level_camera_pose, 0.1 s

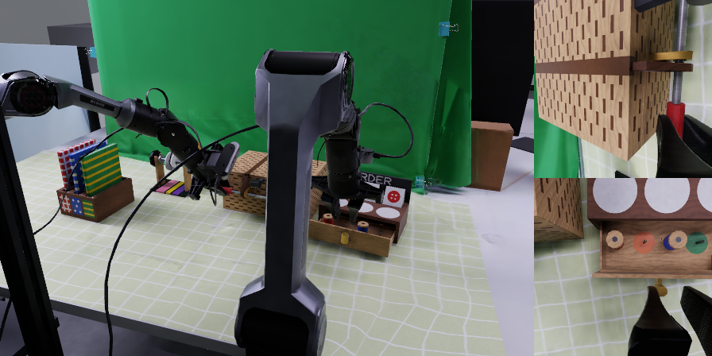R 155 401 751, 15 95 28, 89 0 -47, 27. L -105 419 921, 44 80 41, -33 57 -75, 14. Camera 490, 0 39 92, 100 0 0
R539600438515595528589500453027 L474605480544580541467557425014

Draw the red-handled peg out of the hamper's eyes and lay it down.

R535590439516594531589500454028 L469604482544580541467557424000
